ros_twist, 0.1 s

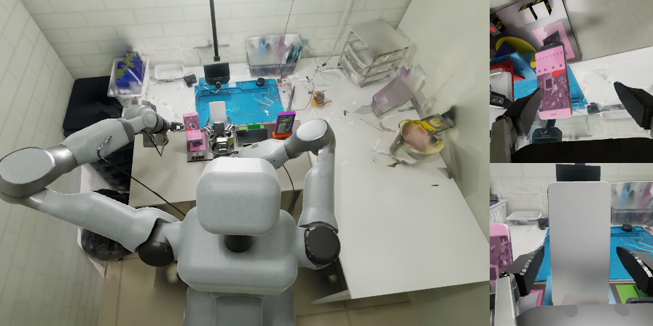R 591 121 170, 96 14 -23, 15 -99 1, 86. L 519 297 186, 55 -13 -83, 10 99 -9, 82. Camera -187 -14 1140, 50 1 -87, 4 -100 1

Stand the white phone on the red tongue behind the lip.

right_twist: {linear: {x: -0.009, y: 0.004, z: 0.002}, angular: {x: 0.00, y: 0.00, z: 0.00}}
right_gripper: {position: 0.088}
left_twist: {linear: {x: 0.000, y: 0.000, z: 0.000}, angular: {x: 0.00, y: 0.00, z: 0.00}}
left_gripper: {position: 0.083}
